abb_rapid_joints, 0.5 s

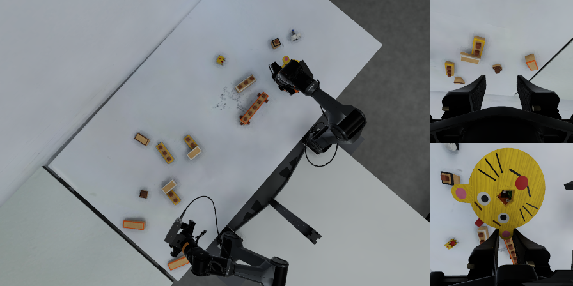R joints -7 87 -68 -5 71 102, 288 -347 117, 4 -3 -100, -97 26 -5, 25. L joints 30 48 -41 -16 53 26, 212 369 167, 55 11 -83, -19 98 0, 50. Camera 284 52 1340, 3 -3 -100, -75 -66 0
T_ROB_R: MoveAbsJ [-7.2,86.6,-68.4,-5.3,71.0,101.6], vmax, fine, tool0;
T_ROB_R: g_MoveTo 24.6;
T_ROB_L: MoveAbsJ [30.3,48.2,-40.6,-15.8,53.1,26.5], vmax, fine, tool0;
T_ROB_L: g_MoveTo 49.6;

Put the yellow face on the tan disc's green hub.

T_ROB_R: MoveAbsJ [-8.0,86.8,-67.1,-5.3,72.2,104.0], vmax, fine, tool0;
T_ROB_R: g_MoveTo 0.0;
T_ROB_L: g_MoveTo 50.1;
